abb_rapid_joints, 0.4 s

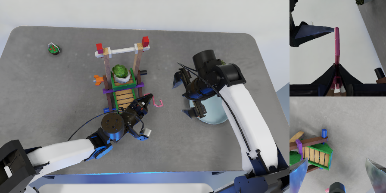R joints 17 93 99 -76 -12 83, 338 -173 223, 21 28 -94, -88 -37 -31, 80. L joints -52 97 48 50 -11 107, 337 -65 229, 76 -65 -1, 16 20 -97, 5. Camera 3 -1 842, 48 -7 -88, -1 -100 8
T_ROB_R: MoveAbsJ [16.5,93.2,98.5,-76.0,-11.6,83.0], vmax, fine, tool0;
T_ROB_R: g_MoveTo 79.9;
T_ROB_L: MoveAbsJ [-52.4,96.7,47.8,50.2,-11.5,106.9], vmax, fine, tool0;
T_ROB_L: g_MoveTo 4.5;

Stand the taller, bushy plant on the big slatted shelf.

T_ROB_R: MoveAbsJ [11.3,97.9,100.2,-73.0,-8.2,69.4], vmax, fine, tool0;
T_ROB_R: g_MoveTo 79.6;
T_ROB_L: MoveAbsJ [-52.3,99.0,46.5,59.9,-14.3,99.7], vmax, fine, tool0;
T_ROB_L: g_MoveTo 0.0;
